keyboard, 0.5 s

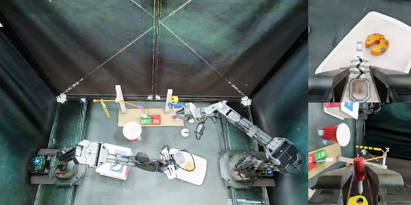R 112 954 409, -90 43 -1, -43 -90 0, 15. L 147 1203 234, 63 74 22, 29 3 -96, 29. Camera 1242, 2 89 45, 100 -2 0

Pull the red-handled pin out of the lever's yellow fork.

R> x15 L> f14 w5 x13
